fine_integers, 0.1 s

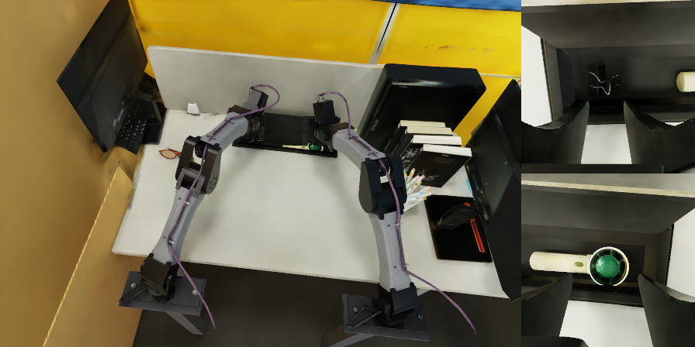R 579 -113 42, 69 4 -72, 6 -100 0, 77. L 577 127 31, 59 -3 -81, -5 -100 0, 41. Camera -189 46 957, 54 3 -84, 10 -99 3
57898,-11309,4169,-28963,-837,-11663,7697,57670,12708,3084,29728,-695,9736,4065

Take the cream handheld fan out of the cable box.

57889,-11282,4170,-28961,-843,-11663,7683,57759,12613,3234,29710,-763,9840,4012
